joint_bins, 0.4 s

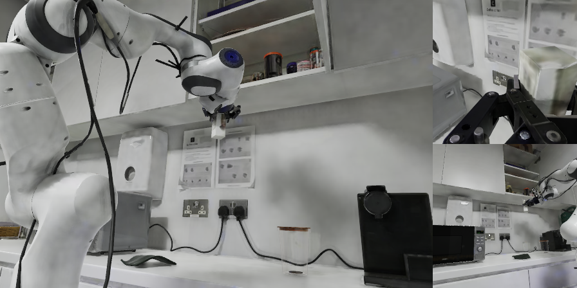R joints 1 -32 -16 -122 71 132 98, 542 -34 511, 81 57 -17, 57 -82 -2, 48. Camera -355 -561 130, 83 49 27, 50 -86 4

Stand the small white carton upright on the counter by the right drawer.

132 130 120 112 142 130 102 22
